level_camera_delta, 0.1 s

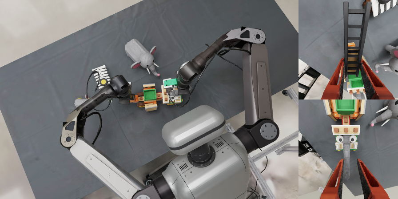R 149 1051 285, -3 100 3, -8 -4 100, 31. L -110 1118 250, 3 100 3, 9 -4 100, 31. Camera 1281, 0 98 21, 100 0 0

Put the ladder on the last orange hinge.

R500500500500500500499 L506502503499494502488
